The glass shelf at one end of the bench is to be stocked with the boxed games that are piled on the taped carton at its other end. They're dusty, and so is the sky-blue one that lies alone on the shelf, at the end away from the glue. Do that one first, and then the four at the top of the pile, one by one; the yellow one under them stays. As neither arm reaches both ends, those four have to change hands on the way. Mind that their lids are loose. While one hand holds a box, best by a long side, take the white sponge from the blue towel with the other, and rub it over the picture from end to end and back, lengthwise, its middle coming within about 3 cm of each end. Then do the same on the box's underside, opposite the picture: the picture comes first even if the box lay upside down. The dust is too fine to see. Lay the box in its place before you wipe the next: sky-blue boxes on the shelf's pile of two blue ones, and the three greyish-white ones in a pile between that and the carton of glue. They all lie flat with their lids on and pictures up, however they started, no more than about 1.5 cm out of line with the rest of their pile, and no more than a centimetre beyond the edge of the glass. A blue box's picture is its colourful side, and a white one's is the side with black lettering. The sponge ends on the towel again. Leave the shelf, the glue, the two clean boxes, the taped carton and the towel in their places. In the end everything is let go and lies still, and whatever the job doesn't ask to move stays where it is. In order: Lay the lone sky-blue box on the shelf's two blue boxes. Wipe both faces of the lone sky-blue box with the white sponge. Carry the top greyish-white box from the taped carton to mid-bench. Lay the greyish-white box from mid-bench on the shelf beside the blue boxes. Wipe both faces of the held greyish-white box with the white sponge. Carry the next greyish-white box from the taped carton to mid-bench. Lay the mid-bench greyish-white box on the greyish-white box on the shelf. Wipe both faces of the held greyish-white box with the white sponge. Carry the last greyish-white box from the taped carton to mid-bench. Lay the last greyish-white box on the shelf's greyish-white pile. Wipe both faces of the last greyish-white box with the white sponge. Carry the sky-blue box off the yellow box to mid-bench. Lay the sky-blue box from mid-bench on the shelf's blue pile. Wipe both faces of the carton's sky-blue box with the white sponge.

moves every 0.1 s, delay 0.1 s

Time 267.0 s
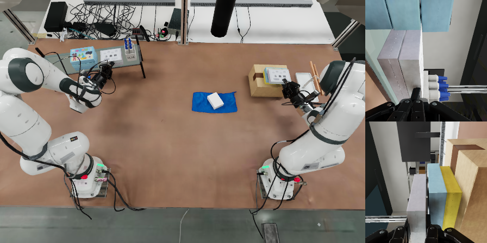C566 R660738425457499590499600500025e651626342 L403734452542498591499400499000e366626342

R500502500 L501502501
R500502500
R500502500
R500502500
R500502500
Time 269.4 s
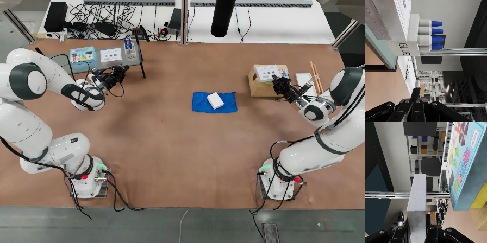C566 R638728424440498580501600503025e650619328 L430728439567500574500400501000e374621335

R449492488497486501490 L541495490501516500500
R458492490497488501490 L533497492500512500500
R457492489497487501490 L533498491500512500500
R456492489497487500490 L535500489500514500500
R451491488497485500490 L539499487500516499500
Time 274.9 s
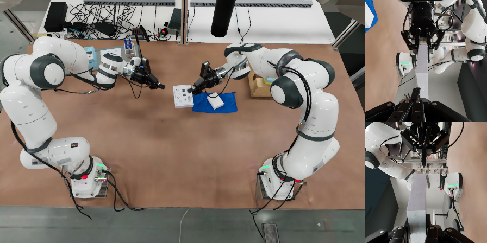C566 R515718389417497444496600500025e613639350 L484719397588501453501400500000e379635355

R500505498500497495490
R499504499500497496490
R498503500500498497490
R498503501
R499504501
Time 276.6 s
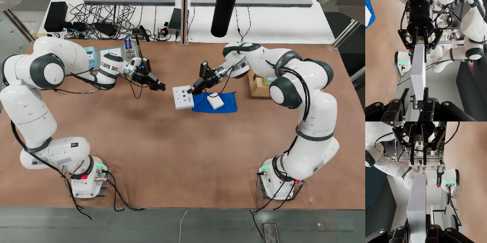C566 R515719388419500442500600499025e612639350 L485719396588500452500400501032e378635356

L523504486501498501529
L528505486501497501516
L530505488501496501500
L526504492501496501500
L523504494500496501500
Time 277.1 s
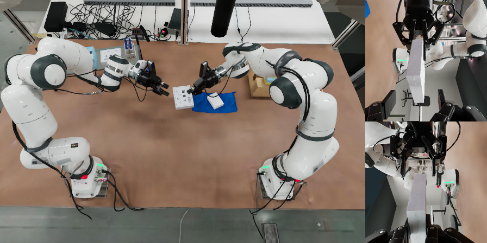C566 R515720388419500442500600500025e612639350 L492719390586500449500400501067e380635356

L519503496500495500500
L518503498500495500500
L517503498500495500500
L516504498500495501500
L514504500500495501500
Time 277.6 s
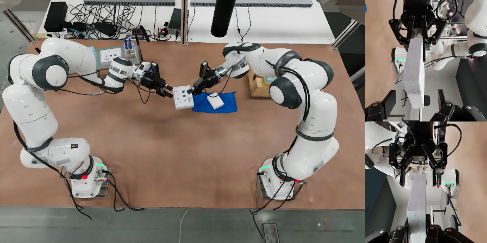C566 R515720388419500442500600500025e612639350 L496719387586500449500400501067e382635356

L514504500500495501500
L514503500500495500500
L514503500500495500500
L512504500500495500500
L510504502501495501500
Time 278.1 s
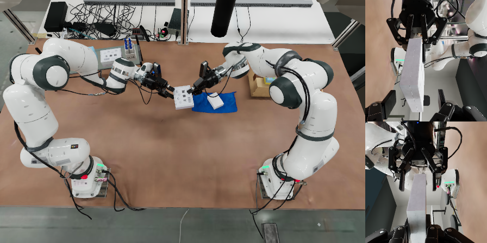C566 R515720388419500442500600500025e612639350 L499719386586499449500400501067e383635356

L508504503501494501500
L508504503500494501500
L507503503500495501500
L507503502500495501500
L507503502500495501500
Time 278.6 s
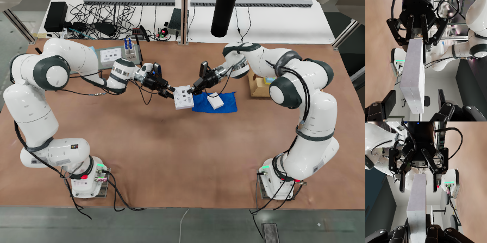C566 R515720388419500442500600500025e612639350 L499719386586499449500400501067e384635356

L507503502500495501500
L507503502500495501500
L507503502500495501500
L506503501501496501500
L503501500
hold
L499498501
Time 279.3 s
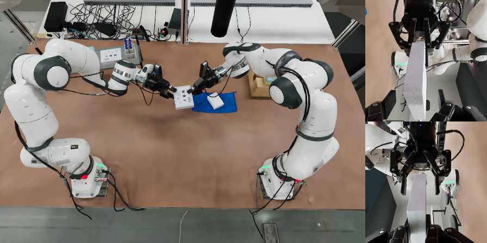C566 R515720388419500442500600500025e612639350 L502720386588499452500400501067e384635356

L498498501
L498498501
L498498500
L498498500
L498498500
L498498500
L498498500
L498499500
L498499500500500501460
L498500499500500500460
L499501499500500500460
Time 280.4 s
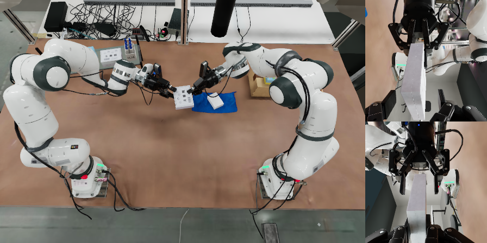C566 R515720388419500442500600500025e612639350 L501719387588500453500400500059e384635355

L500501499500500500460
L500500500500500500464
L500498500500500500473
L500498500500500500475
L500498500500500500475
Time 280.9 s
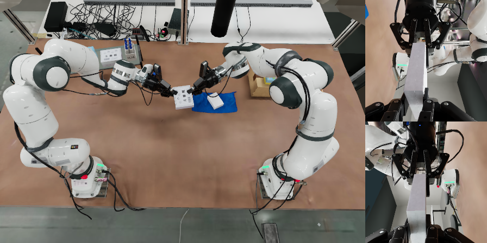C566 R515719388419500442500600500025e612639350 L501720386589501453501400500025e384634354

L500498500500500500475
hold
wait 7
R500500500500501500540
R500500500500500500540
R500500500500500500540
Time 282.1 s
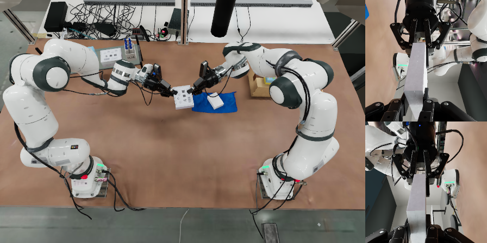C566 R515719388419500442500600500029e612639350 L501720386589501454501400499025e385634354

R500500499500500500540
R500500499500500500540
R500500499500500500529
R500499499500500500516
hold
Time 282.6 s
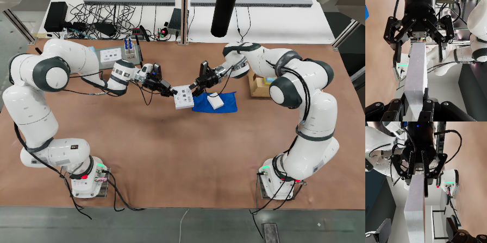C566 R515720389419500442500600500086e612639350 L501719387589501454501400499025e385634354

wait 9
R506499503
R512500507
R524500516
R535501524501501499500
R536499525
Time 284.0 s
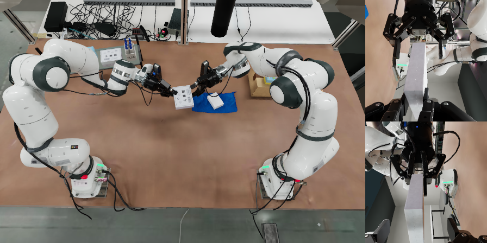C566 R518720390419501442502600500088e613639350 L501720386588501453501400500025e385634354

R539500526504501495500
R540503526506500491500
R530502519506499491500
R526504518508500487500
R525507517510501483500
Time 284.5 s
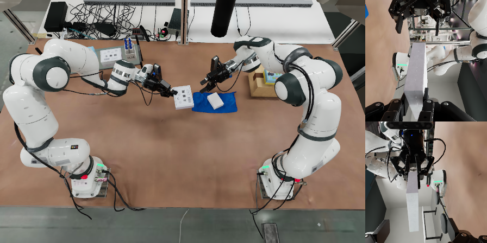C566 R532722397418511443510599505088e617637350 L501720386588501453501400500025e385634354

R526511516513502479500 L500499501500498499490
R527511515514502478500 L500499500500495499490
R527510512514503478500 L500500498500489500490
R528510510513503478500 L498501494501484500490
R528512509513503477500 L495503489503480502490
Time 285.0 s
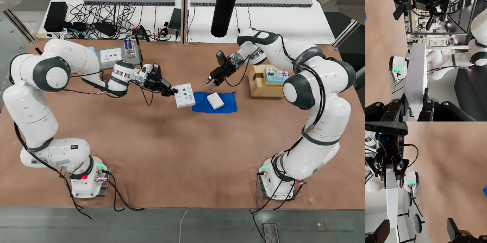C566 R542726404424541449536591521088e620630343 L502718388591497459498400503025e385633353

R528513509513503477500 L493504485504477504490
R527514508513503478500 L490504483504476506490
R526515508513503478500 L489504481505476507490
R525517507513503478500 L487505481505477508490
R524519507513503478500 L487506482505478508490
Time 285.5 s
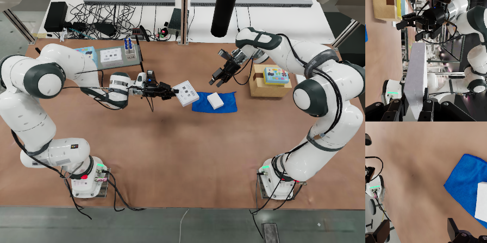C566 R552732408440570462562571534088e623624334 L504718387599494488494400505025e386627344

R522522507513503478500 L487506484505483507490
R521524506513503478500 L487506485504487507490
R519527505513503478500 L489506488504493507490
R517530505513503478500 L491506491504496506490
R514533504512502478500 L493506493504498506490
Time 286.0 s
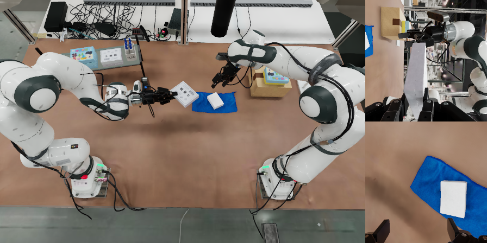C566 R560741411463591478580542542088e623621327 L502718385600496507496400504025e388621332

R511534503511502479500 L495506494504499505490
R508527502508502484500 L495506493504500505490
R506526503507502487500 L495505493504500505490
R506525506506502488500 L495505493504500505490
R507524507505502489500 L495505493504500505490
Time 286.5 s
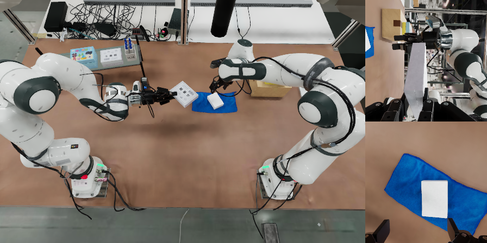C566 R562750410484598491588518545088e620621325 L501718385600496508496400504025e388620331

R505523507504502490500 L495505493504500505490
R504521507504502491500 L495505493504500505490
R504517507503501493500 L496504493504500504490
R504516507503501493500 L497502494503500503490
R505516507502501493500 L498501496
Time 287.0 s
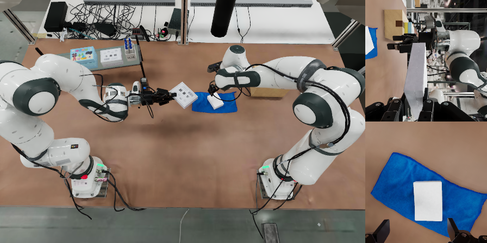C566 R563755411493600497589508544088e617622326 L501719384600499508499400501025e389620329

R505516507503502493500 L499500499
R504515507502502494500 L499501500
R503513507502501495500
R504510506501501496500
R504508507500501497500
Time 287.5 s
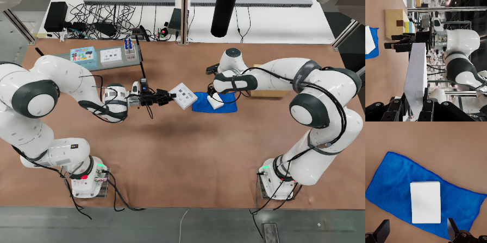C566 R563758411497600500590503544088e615623326 L500719383600500507500400500025e389619327

R504507507
R504507507
R504507506
R504507506
R503506506
R501505506
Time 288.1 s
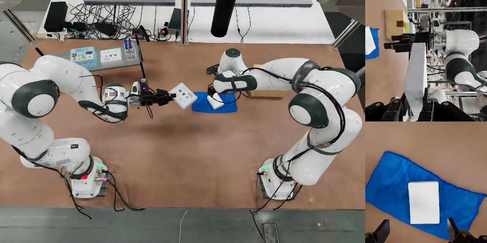C566 R564758411498600500590502543088e615623326 L500719383600500508500400500025e389619327

R500504506
R500504506
R500504506
R500504506
R500503505
R500502504
R500501502
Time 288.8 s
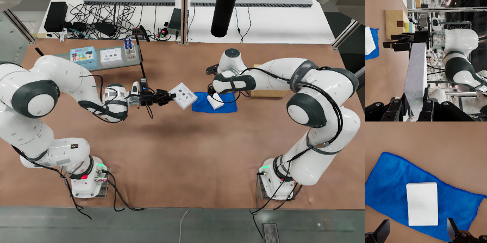C566 R564759412499600500590501543088e614624327 L500719383600500508500400500025e389619327

hold
hold
hold
hold
hold
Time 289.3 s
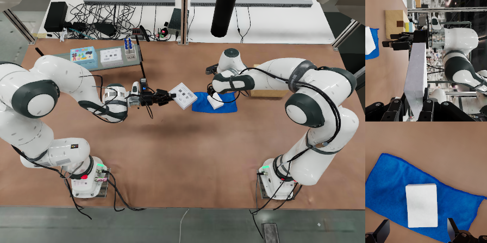C566 R564760413499600500590501543088e613624327 L500719383600500508500400500025e389619327

hold
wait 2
R501507499
R501515499500499500500
R502527499
R501536499
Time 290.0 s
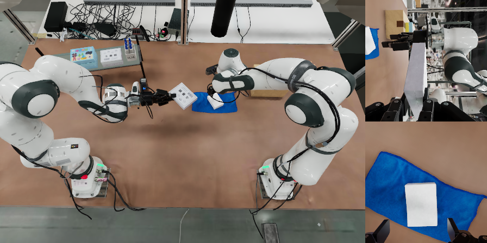C566 R564761412501600499590500543088e612625328 L500719383600500508500400500025e389619327

R500538500501498501500
R498530499501498502500
R497525499500498503500
R497520499500499504500
R496517500500499505500
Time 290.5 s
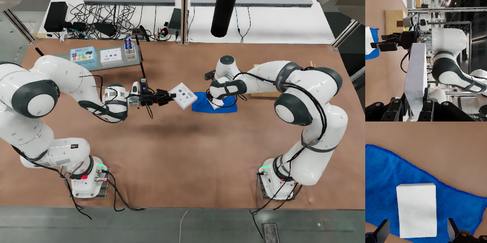C566 R565771412504600500590496544088e607629331 L500719383600500508500400500025e389619327

R497516500500499505500
R497515500500499505500
R497513500500499504500
R497512499500499504500
R497512499500499504500
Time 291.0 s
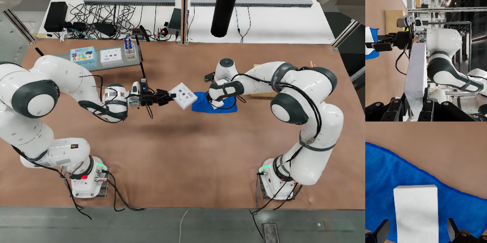C566 R565776412504600500590497544088e605631333 L500719383600500508500400500025e389619327

R496512500499499505500
R497510500499499505500
R497508501500499504500
R497505501500499504500
R496504501500499504500
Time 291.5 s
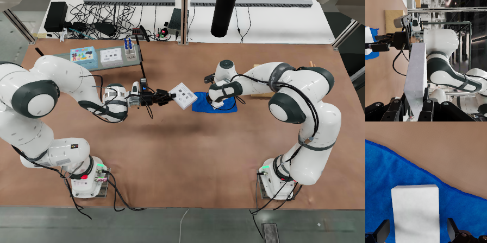C566 R566778412503600500590497544088e604632334 L500719383600500508500400500025e389619327

R496503501500499504500
R496503501500499504500
R496503501500499504500
R496503501500499504500
R496503501500499504500
R497503501500499504500
R499503500
R501502499
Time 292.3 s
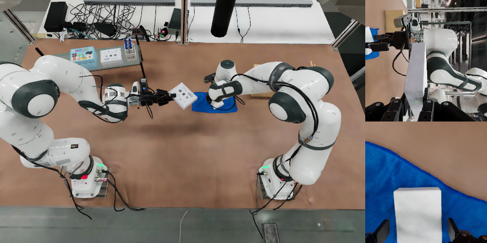C566 R564779412501600500590500545088e604632335 L500719383600500508500400500025e389619327

R501501498
R500500497
R500500497
R500500497
R500500497
R501500498
R501500498
R501500498
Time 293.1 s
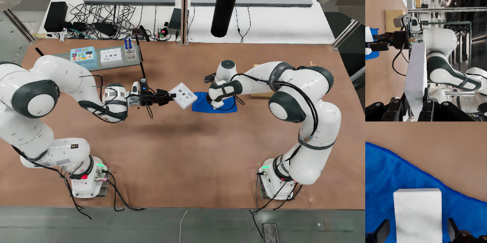C566 R564779413500600500589500545088e604632335 L500719383600500508500400500025e389619327

R501500498
R501500498500500500460
R501500498500500500460
R501499498500500500460
R501499499500500500460
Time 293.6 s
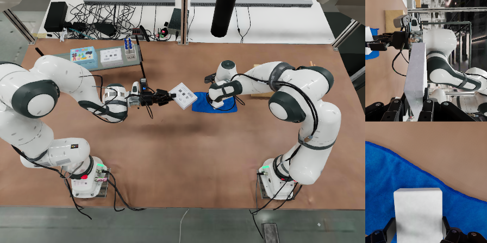C566 R564780412500600500589500545065e604632335 L500719383600500508500400500025e389619327

R501499499500500500460
R501499499500500500460
R501499499500500500460
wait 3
R501499499
R501499499
R501499499
R500498499
R500498499
R500492499
R500485499
R499467498
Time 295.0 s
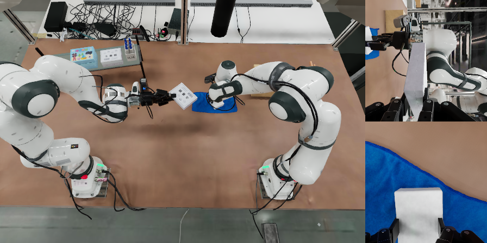C566 R564779412499600500589500545059e605632335 L500719383600500508500400500025e389619328

R499450497500499499490
R500433494499497499490
R500422492499497498490
R499417490500497498490
R499417490500497498490
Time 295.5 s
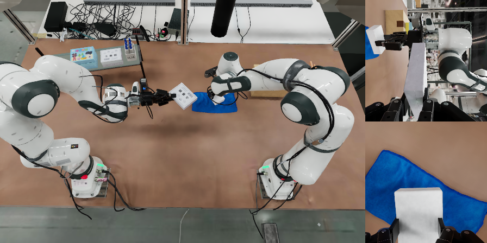C566 R562762412498600500587502548059e612626329 L500719383600500508500400500025e389619328

R499419491500498498490
R499422493500498497490
R499423495501498496490
R498423497501498496490
R494424495501498496490
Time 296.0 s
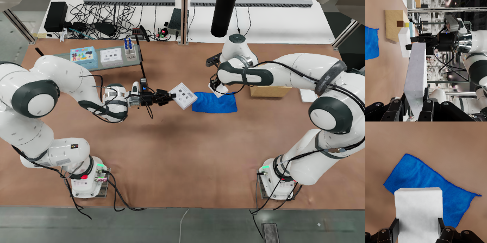C566 R561734409497600499584504554059e626618319 L500719383600500508500400500025e389619328

R491425493502498496490
R483430487502497496490
R476435481502497496490
R471450476502497496490
R470464475502498495490
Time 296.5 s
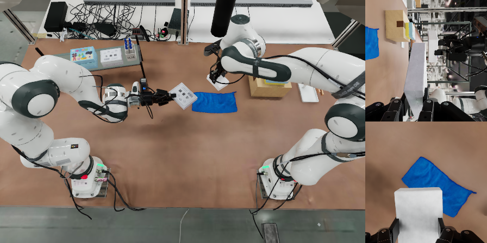C566 R554708403496600498580505560059e632615313 L500719383600500508500400500025e389619328

R471475477502499495490
R471485477502500495490
R470491477502500495490
R469495477502500495490
R467499477502500495490
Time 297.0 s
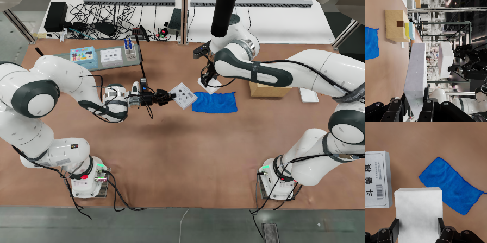C566 R541701391496600498576505564059e631615311 L500719383600500508500400500025e389619328

R465502477502501495490
R465504479502501495490
R469509484502501496490
R474513490502502496490
R479515496502502496490
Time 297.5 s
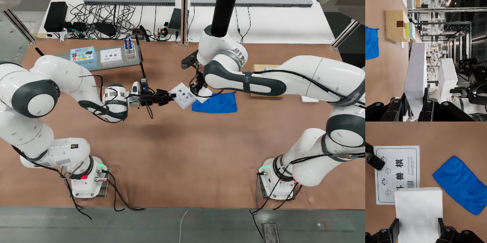C566 R529702379497600498574504567059e628615310 L500719383600500508500400500025e389619328

R483513500503503497490
R486512503503503498490
R489511505503503498490
R493511506503503498490
R495511506502503498490
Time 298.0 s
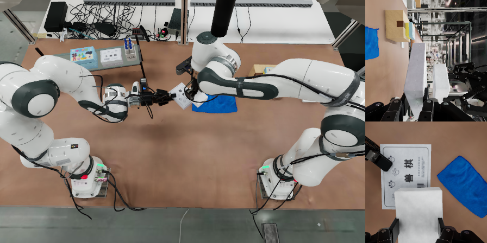C566 R525707377498600498573503568059e624616311 L500719383600500508500400500025e389619328

R496512505502503498490
R496510504502503498490
R496509504502503498490
R496509504502503498490
R496507504502503498490
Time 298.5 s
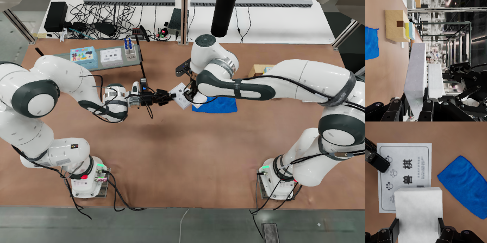C566 R525710377498600498573503568059e623616312 L500719383600500508500400500025e389619328

R496505504502503498490
R496503504502503498490
R496502504502503499490
R496502505502503499490
R496502505502503499490
R497502504502503498490
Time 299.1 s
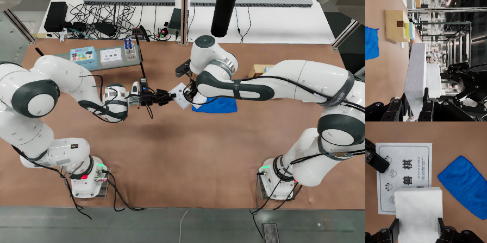C566 R525711377498600498573503568059e623617312 L500719383600500508500400500025e389619328

R497503504502503498490
R497503504502503498490
R497503504502503498490
R497502504502503498490
R497502504502503498490
R497502504502503498490
R497501504502503498490
R497501504502502499490
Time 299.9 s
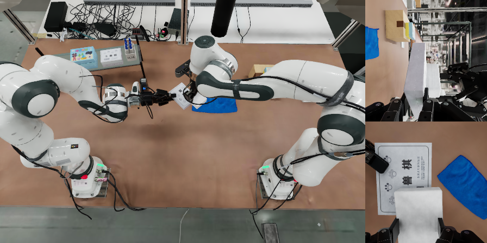C566 R524712377499600498574503567059e623617312 L500719383600500508500400500025e389619328

R497501505502502499490
R496501505502502499490
R495502506502503498490
R490502511502503498490
R485502516502503498490
R478502524502503498490
R474501530502503498490
